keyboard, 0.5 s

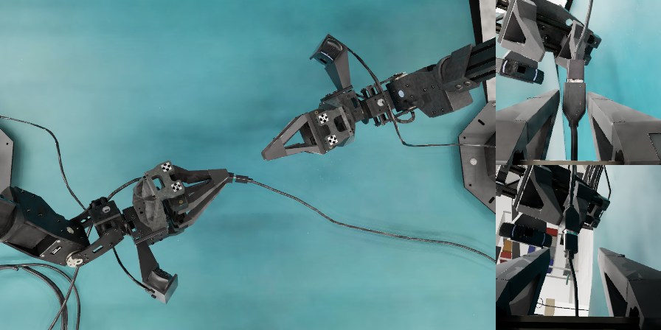R 44 667 154, -91 6 -40, -4 97 23, 36. L -37 666 109, 87 23 43, -11 95 -28, 16. Camera 779, 1 98 20, 100 -1 0

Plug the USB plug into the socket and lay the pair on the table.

R> d27 r12 w22 L> f9 w1 k18 q1 j1 x16
